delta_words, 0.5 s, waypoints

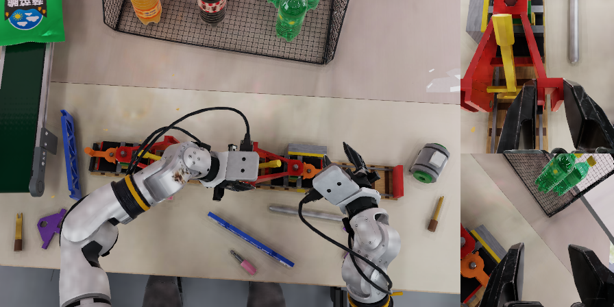R 187 691 187, -17 43 89, 67 -61 42, 36. L 40 781 156, 70 71 -6, -9 0 -100, 20. Camera 850, 0 97 26, 100 0 0

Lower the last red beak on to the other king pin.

R right 0 tipaway 0 open 1 L right 18 near 1 tipaway 0 close 20
